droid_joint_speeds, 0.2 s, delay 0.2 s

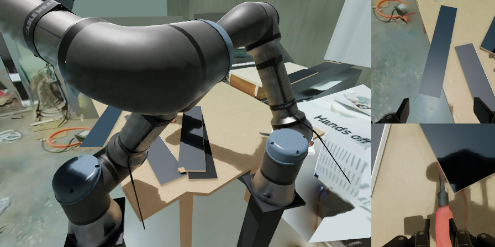R joints -49 -120 -98 -52 90 5, 560 -4 20, 0 0 -100, 57 -82 0, 28. L joints -43 -53 -111 -86 70 41, 371 369 403, 46 -1 -89, 3 -100 3, 88. Camera -401 111 584, 83 -18 -53, -22 -98 0

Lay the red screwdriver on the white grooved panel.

[-0.03, -0.01, 0.01, -0.02, 0.04, -0.03, 1.00, 0.00, 0.00, 0.00, 0.00, 0.00, 0.00, 0.00]
